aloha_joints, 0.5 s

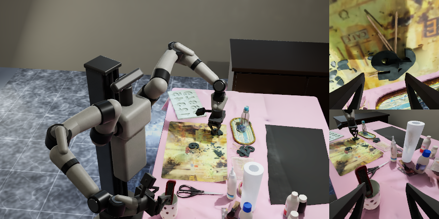R joints -70 92 -75 -96 77 -23 -79, 421 -270 234, 18 95 -27, 98 -19 1, 57. L joints -55 108 -62 -120 -59 -59 -30, 280 408 51, 0 7 -100, -24 97 7, 58. Torso joints 440. Base. Camera 1006 -1073 1285, -48 67 -56, 81 58 0
[-0.961, 1.885, -1.087, -2.086, -1.029, -1.036, -0.530, 0.64, -1.216, 1.606, -1.317, -1.681, 1.342, -0.395, -1.387, 0.64, 0.440, 0.000, 0.000, 0.000]

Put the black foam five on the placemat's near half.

[-0.946, 1.875, -1.100, -2.086, -1.050, -1.012, -0.520, 0.65, -1.216, 1.606, -1.317, -1.681, 1.342, -0.395, -1.387, 0.64, 0.440, 0.000, 0.000, 0.001]
